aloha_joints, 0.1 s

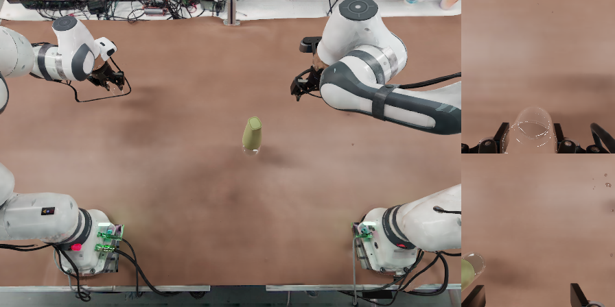R joints 23 -17 15 -134 1 121 37, 366 -239 303, 4 -3 -100, 1 -100 3, 83. L joints 2 18 -7 -129 3 151 -9, 554 492 86, 5 0 -100, 3 -100 0, 47. Camera -87 14 1043, 34 0 -94, 0 -100 0
[0.043, 0.313, -0.119, -2.243, 0.060, 2.627, -0.157, 0.55, 0.401, -0.296, 0.262, -2.347, 0.015, 2.105, 0.651, 0.97]

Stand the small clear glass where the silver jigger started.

[0.106, 0.324, -0.114, -2.209, 0.042, 2.624, -0.048, 0.07, 0.428, -0.239, 0.290, -2.275, 0.062, 2.073, 0.685, 0.97]
